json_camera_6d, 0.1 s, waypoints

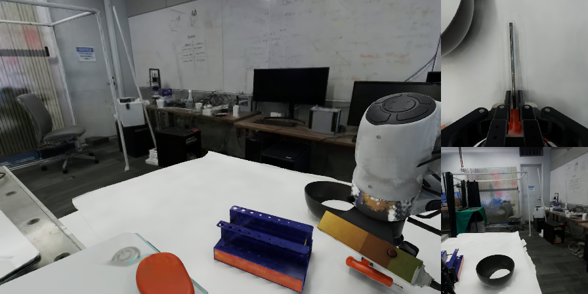R 306 226 488, 23 80 55, 65 29 -70, 12. Camera 407, -3 -95 -32
{"arm": {"position": [0.306, 0.226, 0.488], "rotation": [0.725, -0.518, 0.453, 0.648, 0.291, -0.704], "gripper": 0.012}}

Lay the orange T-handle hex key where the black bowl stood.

{"arm": {"position": [0.286, 0.231, 0.489], "rotation": [0.700, -0.503, 0.507, 0.690, 0.294, -0.661], "gripper": 0.000}}
